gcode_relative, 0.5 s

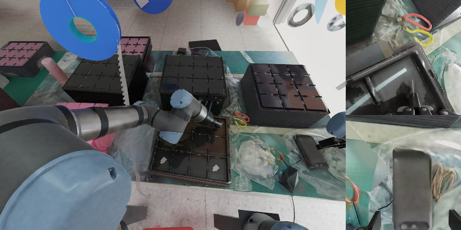R 346 -622 119, 8 1 -100, 12 -99 0, 87. L 426 -158 98, 10 -59 -80, -50 -73 47, 2. Camera 66 1 750, 53 9 -84, 9 -99 -4

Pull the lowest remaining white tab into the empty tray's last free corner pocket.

T1 G91 G1 X0.0 Y0.0 Z0.0 A0.0 B0.0 C0.0 S87.6
T2 G91 G1 X-1.2 Y1.0 Z1.9 A0.0 B0.0 C0.0 S17.1
